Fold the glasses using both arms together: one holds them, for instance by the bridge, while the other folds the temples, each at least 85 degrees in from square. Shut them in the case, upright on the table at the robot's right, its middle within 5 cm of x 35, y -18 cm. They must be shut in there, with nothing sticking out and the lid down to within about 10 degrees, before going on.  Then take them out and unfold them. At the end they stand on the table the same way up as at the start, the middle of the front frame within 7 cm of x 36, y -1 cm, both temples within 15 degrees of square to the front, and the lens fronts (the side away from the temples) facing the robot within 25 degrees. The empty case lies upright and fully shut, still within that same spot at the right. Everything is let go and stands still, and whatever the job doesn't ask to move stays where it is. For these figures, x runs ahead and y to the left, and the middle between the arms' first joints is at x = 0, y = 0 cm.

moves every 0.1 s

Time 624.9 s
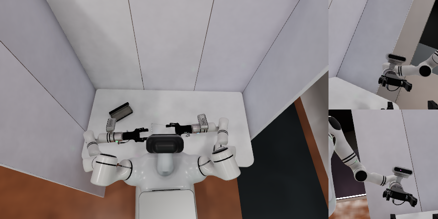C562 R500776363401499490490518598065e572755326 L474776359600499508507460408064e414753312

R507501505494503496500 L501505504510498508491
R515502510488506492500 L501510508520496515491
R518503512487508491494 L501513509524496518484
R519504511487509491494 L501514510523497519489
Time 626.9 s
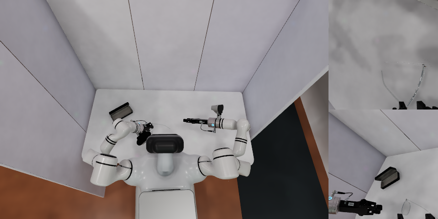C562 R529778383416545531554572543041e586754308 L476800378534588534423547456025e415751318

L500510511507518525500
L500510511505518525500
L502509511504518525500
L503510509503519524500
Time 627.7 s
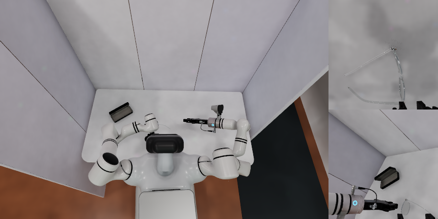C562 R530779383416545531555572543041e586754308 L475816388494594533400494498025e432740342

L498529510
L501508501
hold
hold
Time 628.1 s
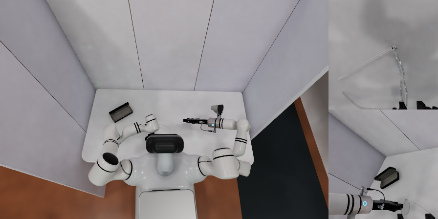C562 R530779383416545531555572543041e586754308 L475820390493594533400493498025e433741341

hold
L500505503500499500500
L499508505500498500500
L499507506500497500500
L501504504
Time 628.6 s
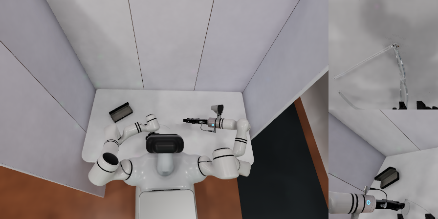C562 R530779383416545531555572543041e586754308 L474823391491594533400493496025e434741342

L502503503e499493506
L501505502e498492507
L498505504
L498505503
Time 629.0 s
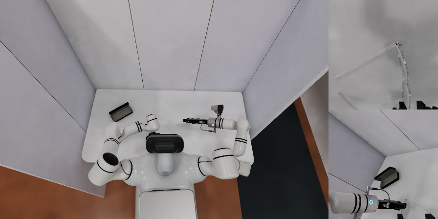C562 R530779383416545531555572543041e586754308 L474825392492594533400493495025e434739343

L499506503
L500504501
L500501500500500500476
L500500500500500500476e498495504
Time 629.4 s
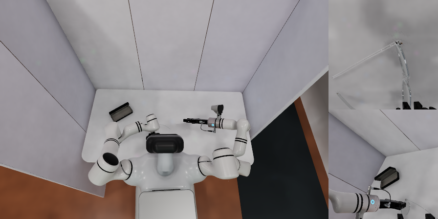C562 R530779383416545531555572543041e586754308 L474826393492594533400493495009e435739343

L500500500500500500487e498495504
hold
hold
hold
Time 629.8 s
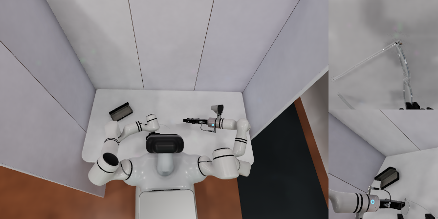C562 R530779383416545531555572543041e586754308 L474826393492594533400493495004e434738344

hold
hold
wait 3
L500487500500499499497
L501474500500498498497
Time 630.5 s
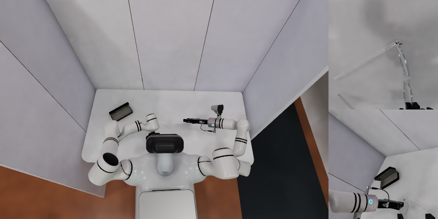C562 R530779383416545531555572543041e586754308 L475823392492594532400494494004e433737344

L504475501500489493497
L506482499500480488497
L507488496498475485497
L506490496497474484497
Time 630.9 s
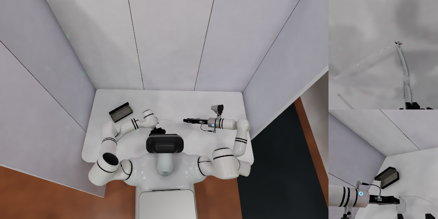C562 R530779383416545531555572543041e586754308 L477815392500595531407511465004e430737344

L507490496497474484497e491503495
L507490496496473485497e492503495
L507490497495473485497
L508492496495473485497
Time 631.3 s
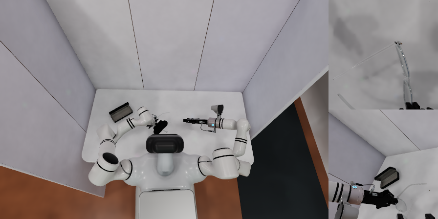C562 R530779383416545531555572543041e586754308 L480811391510596528433527431004e428740341

L509493495494474485497
L509493496493474486497
L508493496492473486497
L509493495491474485497e496503495
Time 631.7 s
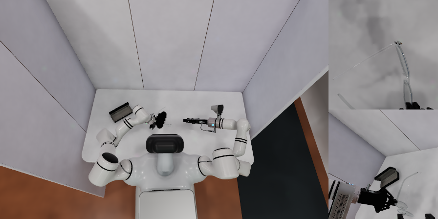C562 R530779383416545531555572543041e586754308 L484808389520595524472529408004e428743337

L509494495490474486497e495502496
L508493497491474487497
L508494497490474487497
L508495495488474487497
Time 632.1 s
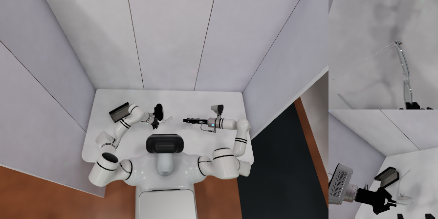C562 R530779383416545531555572543041e586754308 L487805388530593521515517403004e428745335

L508495496487474487497e498502497
L509496495487475488497e496501497
R487507505 L507496497487475489497
R474514510 L508496497486475488497
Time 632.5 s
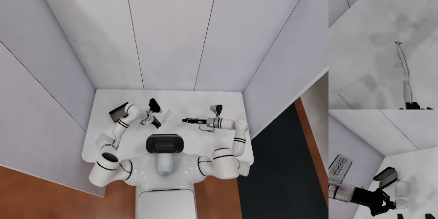C562 R527781384417546531555572542041e584755308 L491803387540590516552492415004e428746334

R466516512 L509497495485476488497
R466516513 L509498495484476489497e498501497
R466515513 L509497495483476489497e495499499
R466515513e490503506 L507497497483476490497
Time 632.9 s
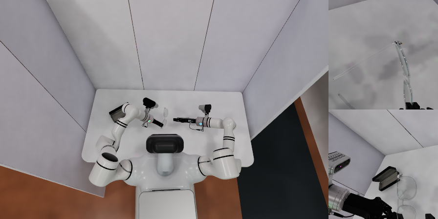C562 R513789389417546531555572542041e576758311 L495802385550586512575464444004e428748332

R466515513e493501506 L504498499490486494497
R468515513 L502500499498498498497
R481508508 Le492496502
R493501502 Le492496502
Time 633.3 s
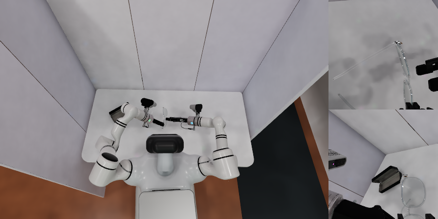C562 R503794392416545531555572542041e573758314 L496802385552585511577459451004e427748332

hold
hold
hold
hold
hold
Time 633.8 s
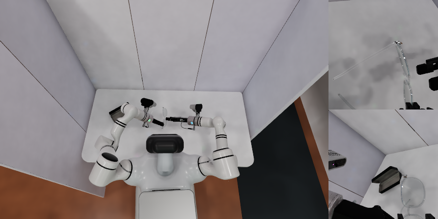C562 R503793393416545531555572542041e573758314 L495802385552585511577459451004e427747332

hold
hold
hold
R494504502
R490507504
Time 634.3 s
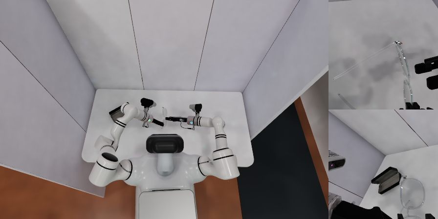C562 R502794393416545531555572542041e573758314 L495802385552585511577459451004e427747332

R489507504499501500500
R494504502e509497501
R494503501e512496502
R498505503
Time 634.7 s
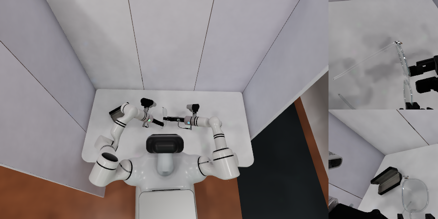C562 R499796395417546532555572542041e574758315 L495802385552585511577459451004e427747332

R497505503
R495503502
R493503501e507497503
R493503501e509496503
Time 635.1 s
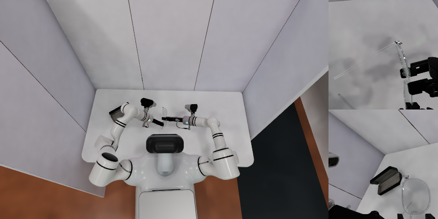C562 R497798395417546531555572542041e574757316 L495802385552585511577459451004e427747332

R499502502
R500501501500500501460
R500500499500500501460
R500501499500500500473
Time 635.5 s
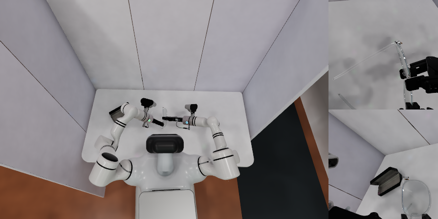C562 R496798396416545532555573542029e575757317 L495802385552585511577459451004e427747332

R500501499500500500473
R500501500500500500473
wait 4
L500500500500500500517
L500500500500500500517
L500500500500500500513
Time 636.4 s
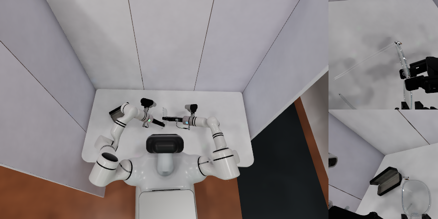C562 R496799396416545532555573542029e575757317 L495802385552585511577459451018e426747332

hold
hold
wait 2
L494490498
L488480497
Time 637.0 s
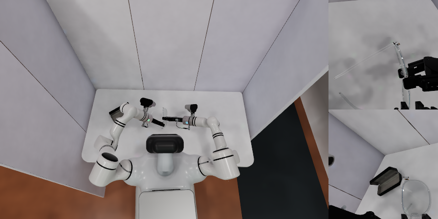C562 R496799396416545532555573542029e575757317 L494799384552585511577459451019e425748330

L482495493503494492481
L478514489507488484481
L475529487506484479491e479527414
L480530491507483476500e490516418
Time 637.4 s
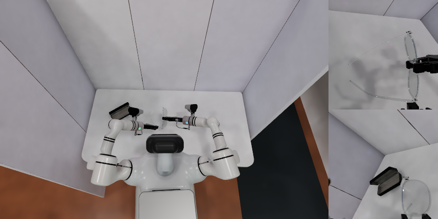C562 R496799396416545532555573542029e575757317 L486804381568568528572446456000e419755309

L493528498503489485500
L507525504499495495500
L514506511
L507496513e490494517
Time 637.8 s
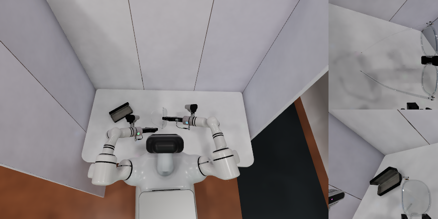C562 R496799396416545532555573542029e575757317 L487811383571562534570440461000e420757302

L505488516e486492519
L505488515
L509487512
L510488508
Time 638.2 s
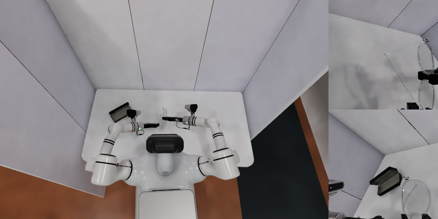C562 R496799396416545532555573542029e575757317 L489806389571562534570440462000e417755308

L511490503
L511492499e494496506
L509496497e492495504
L504498499
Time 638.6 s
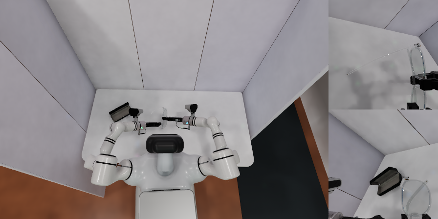C562 R496799396416545532555573542029e575757317 L493804389571562534570440461000e416754310

L502499500
L502499499
L496499502
L489500504
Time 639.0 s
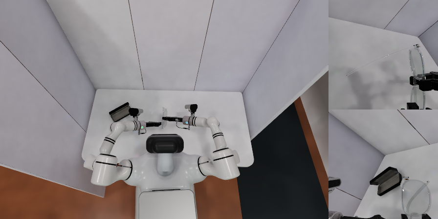C562 R496799396416545532555573542029e575757317 L492804389571562534570441461000e415753311

L482487509
L481474512
L487469529
L494473542
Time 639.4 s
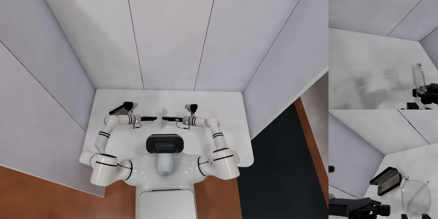C562 R496799396416545532555573542029e575757317 L485795398571562534571440462000e411748318

L501475547
L504479544
L510496531
L515510519
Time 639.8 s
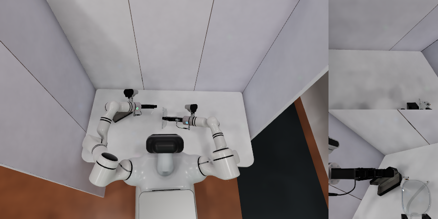C562 R496799396416545532555573542029e575757317 L486790414571562535571441461000e414742332

L512514500
L506510490
L502510484
L503510481
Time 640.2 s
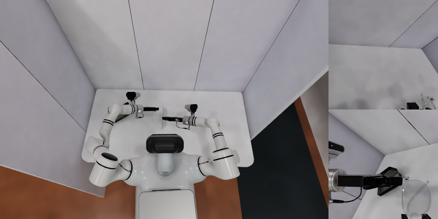C562 R496799396416545532555573542028e575757317 L489794410571562534570441461000e416744330

L507506482
L509504484
L511499488
L510498491
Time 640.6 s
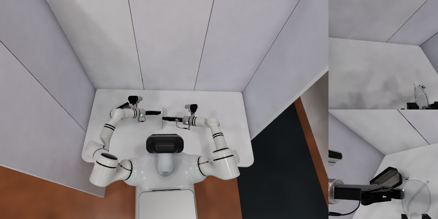C562 R496799396416545532555573542028e575757317 L492795405571562534570441461000e416747326

L508498495
L505499497
L503500499
hold
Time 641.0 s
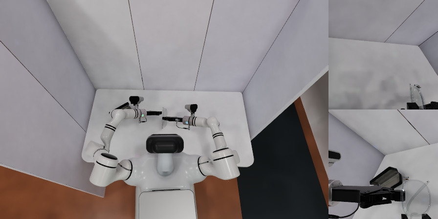C562 R496799396416545532555573542028e575757317 L494794404571562534570441461000e416748325

L495502498
L489504498
L480496493
L475486487
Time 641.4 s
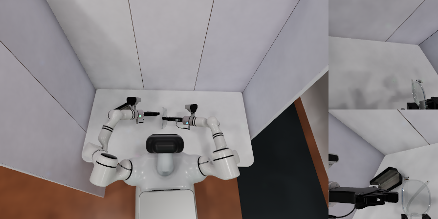C562 R496799396416545532555573542028e575757317 L489793402571562534570441461000e413747323

L484489491
L494498497
hold
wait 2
L486502494493497507514
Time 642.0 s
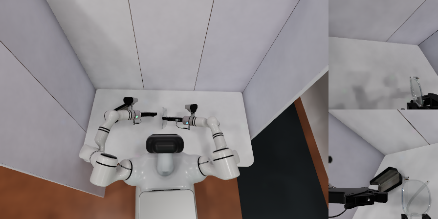C562 R496799396416545532555573542028e576757317 L485792399570564533572441464001e410746322

L471503490485494515511
R512502491507491491490 L464502490485494519519
R525504482515482482490 L464501490485493519511
R532505480518477479490e532482511 L461504490487491520511
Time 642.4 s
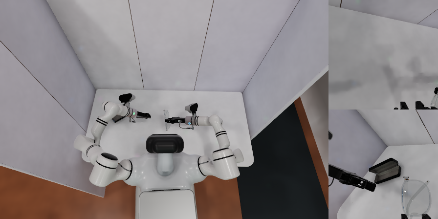C562 R502799391419554524556556561028e581754319 L470793394548585522588454487021e405736331

R532507480517476480490e530481512 L458505492490490520506
R531505482516475482490 L454508492492489521500
R529505481516474483490 L451510493493488522500
R527504482517474485490 L450513496499486520500
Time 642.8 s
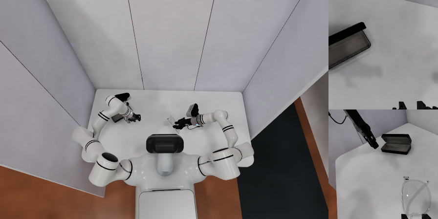C562 R514801383428569512537523590028e591747323 L451797391517597518598481509025e405730336

R527506483516473486490 L450516500504485518500
R527506483515472486490 L449520499506484516500
R526504484515472487490 L450520500508484515500e499519481
R525505484515472488490 L454523502511483512500e499525473
